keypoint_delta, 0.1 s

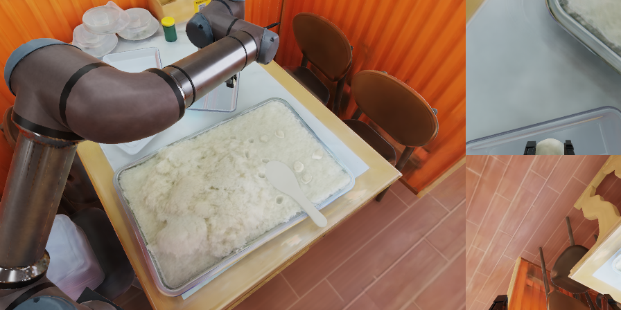R 449 367 56, 22 88 43, -91 3 41, 88. L -2 713 752, 0 100 0, -35 0 -94, 29. Camera 795, 0 84 54, 100 0 0

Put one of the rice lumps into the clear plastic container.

L472524548511500492485500507
